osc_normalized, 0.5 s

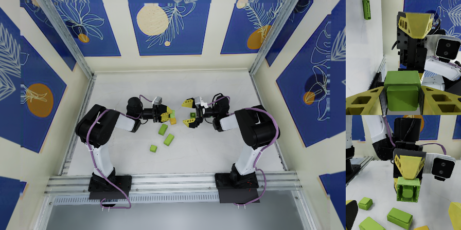R 301 -58 167, 0 100 -1, 100 0 -2, 91. L 308 6 151, -2 -100 -3, 8 -3 100, 31. Camera -113 -5 851, 51 0 -86, -2 -100 -1

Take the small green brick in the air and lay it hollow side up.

[-0.002, -0.001, -0.001, 0.000, 0.000, 0.000, -0.97, -0.001, 0.000, 0.000, 0.000, 0.000, 0.000, 0.56]
